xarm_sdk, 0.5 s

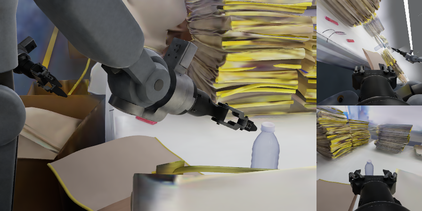R 442 -422 228, 84 18 -50, 21 -98 0, 88. L 236 201 126, 48 -83 -30, -36 -49 79, 57. Camera -80 -1118 603, 41 83 -37, 90 -44 0
right.set_servo_cartesian([442.0, -421.6, 227.7, -179.7, -59.8, 11.8])
right.set_gripper_position(739)
left.set_servo_cartesian([236.0, 201.0, 126.4, 110.7, -32.2, 18.5])
left.set_gripper_position(473)

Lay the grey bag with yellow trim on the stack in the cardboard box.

right.set_servo_cartesian([442.6, -421.4, 228.3, -179.9, -59.9, 12.0])
right.set_gripper_position(748)
left.set_servo_cartesian([177.5, 102.1, 51.8, 96.9, -11.3, 11.6])
left.set_gripper_position(462)
